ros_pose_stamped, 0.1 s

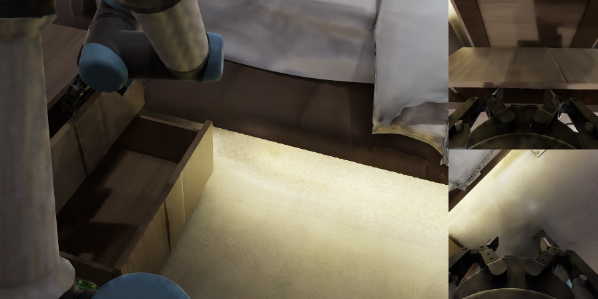R 329 -247 554, 0 0 -100, -67 -74 0, 85. L 474 651 316, 0 50 -87, -100 0 -1, 85. Camera -233 75 965, 69 26 -67, 35 -94 0
right_pose: {position: {x: 0.3290, y: -0.2470, z: 0.5535}, orientation: {x: 0.934, y: -0.358, z: 0.000, w: 0.000}}
right_gripper: {position: 0.0849}
left_pose: {position: {x: 0.4735, y: 0.6511, z: 0.3164}, orientation: {x: -0.684, y: 0.682, z: 0.182, w: 0.185}}
left_gripper: {position: 0.0849}

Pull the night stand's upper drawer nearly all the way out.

left_pose: {position: {x: 0.4738, y: 0.6205, z: 0.3103}, orientation: {x: -0.684, y: 0.682, z: 0.182, w: 0.184}}
